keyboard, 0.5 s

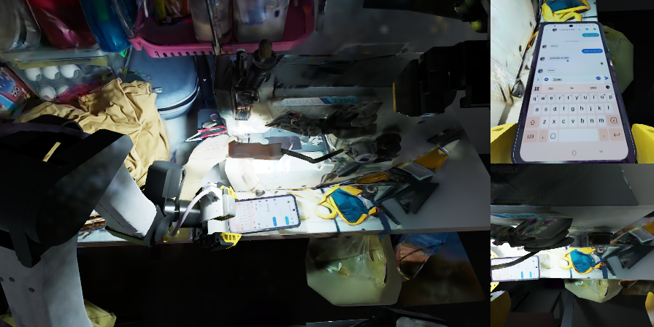R 256 253 243, -3 88 48, 100 0 7, 94. L -9 601 205, 89 45 10, 10 4 -99, 79. Camera 649, 2 87 50, 100 -3 0

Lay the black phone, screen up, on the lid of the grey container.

L> a5 r13 s6 k2 q1 x14
